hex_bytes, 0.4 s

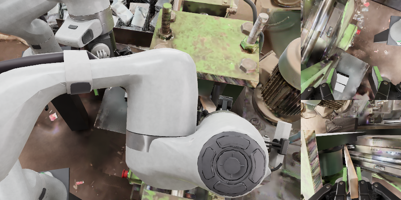R 161 543 240, 23 83 50, -16 54 -83, 18. L -104 566 354, 11 94 -32, -95 0 -31, 74. Camera 974, 0 87 49, 100 0 0

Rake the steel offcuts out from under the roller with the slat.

81A86074E76980D7F3FEE800800800800800800254
